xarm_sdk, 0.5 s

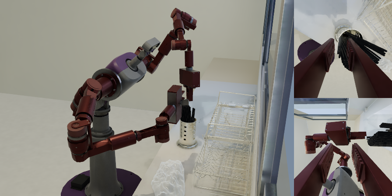R 548 -146 344, 1 100 5, 1 5 -100, 27. L 535 59 257, 8 -10 -99, 66 -74 13, 18. Base. Camera 984 -1720 923, -35 87 -34, 93 37 0
right.set_servo_cartesian([547.9, -146.5, 343.7, -86.9, -0.4, -0.5])
right.set_gripper_position(249)
left.set_servo_cartesian([535.5, 58.7, 256.6, 172.8, 0.2, 41.8])
left.set_gripper_position(168)
base.move(0.0, 0.0, 0.0)

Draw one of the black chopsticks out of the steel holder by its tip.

right.set_servo_cartesian([552.2, -132.2, 352.9, -74.2, -0.5, -0.9])
right.set_gripper_position(239)
left.set_servo_cartesian([536.8, 57.8, 243.0, 172.8, 0.2, 41.9])
base.move(-0.1, 0.0, 0.0)
